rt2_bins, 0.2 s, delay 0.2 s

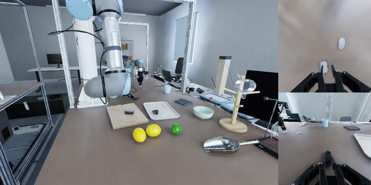R 383 -65 16, 81 13 -57, 15 -99 -1, 29. L 582 339 45, 0 0 -100, -69 -72 0, 34. Camera 49 -1247 464, 29 91 -31, 95 -31 0

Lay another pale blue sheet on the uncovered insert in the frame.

0 128 128 128 128 128 128 255 128 128 128 127 128 129 155
